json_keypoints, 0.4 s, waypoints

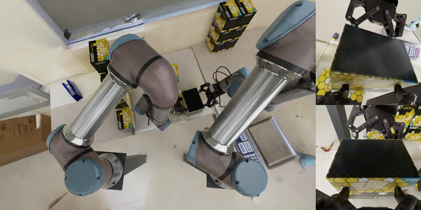R 400 -235 232, -17 60 -78, 96 27 -1, 88. L 368 -133 226, -10 -67 -74, -91 -24 34, 88. Camera 83 1 1175, 29 4 -96, -1 -100 -4
{"right": {"points": [421.1, -307.3, 325.3, 348.5, -249.7, 232.0, 452.2, -220.9, 231.2]}, "left": {"points": [379.9, -52.9, 314.4, 319.3, -146.4, 244.6, 417.0, -120.3, 207.8]}}

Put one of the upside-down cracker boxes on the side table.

{"right": {"points": [431.3, -339.2, 319.5, 358.2, -280.2, 227.5, 462.0, -251.7, 226.2]}, "left": {"points": [391.6, -93.1, 311.0, 331.0, -187.0, 241.7, 428.9, -161.6, 205.2]}}
